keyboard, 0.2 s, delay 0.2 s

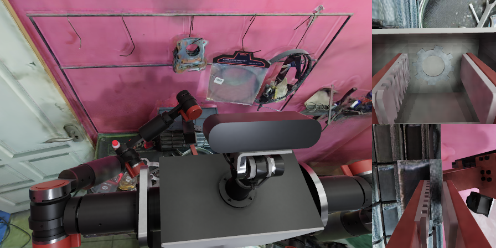R 84 854 449, -34 -17 92, 5 -99 -16, 8. L 76 860 505, 16 99 1, 9 0 -100, 37. Base. Camera 1045, 5 83 56, 100 -6 0

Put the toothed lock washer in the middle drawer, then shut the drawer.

R> x8 L> d2 r35 w1 x1
